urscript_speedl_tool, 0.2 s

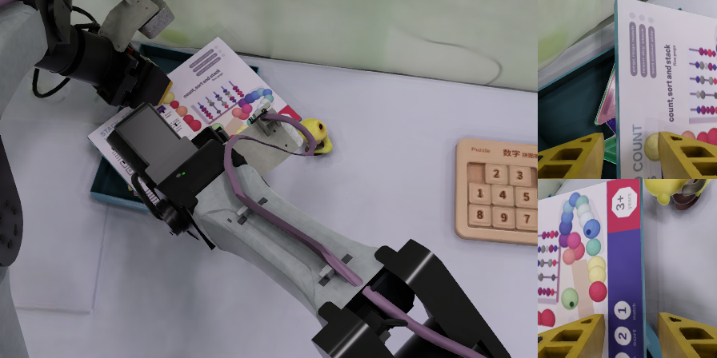R -40 761 308, 19 82 55, 64 32 -70, 33. L -146 764 425, 60 78 15, 62 -34 -70, 34. Camera 817, 0 94 35, 100 0 0

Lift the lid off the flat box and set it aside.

speedl(in_tool([-0.003, 0.000, 0.004, 0.00, 0.00, 0.00]), a=5) # right
rq_move(163) # right
speedl(in_tool([-0.002, 0.003, 0.002, 0.00, 0.00, 0.00]), a=5) # left
rq_move(164) # left
